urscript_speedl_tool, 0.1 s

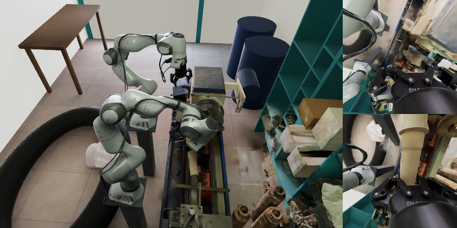R 120 1121 763, -22 96 18, 97 20 15, 50. L 72 906 1153, 10 99 -9, 93 -6 37, 88. Camera 1706, 0 72 70, 100 0 0

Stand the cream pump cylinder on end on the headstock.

speedl(in_tool([0.092, -0.059, 0.054, -0.02, 0.73, -0.14]), a=5) # right
rq_move(226) # right
speedl(in_tool([-0.038, -0.037, -0.032, 0.08, 0.16, 0.49]), a=5) # left
rq_move(0) # left
